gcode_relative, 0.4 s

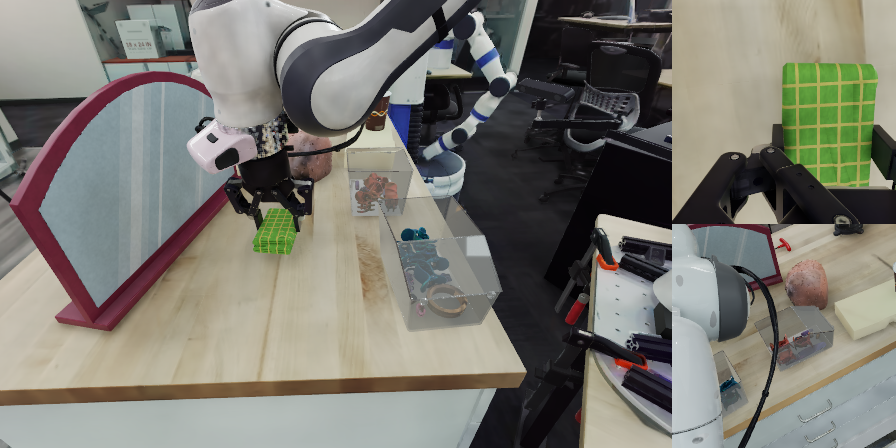R 634 290 62, 9 -19 -98, -87 -49 2, 64. Camera 271 629 393, 48 -67 -56, -82 -57 -1

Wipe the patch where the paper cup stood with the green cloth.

G91 G1 X-49.5 Y-22.5 Z-21.1 A0.0 B0.0 C0.0 S23.8
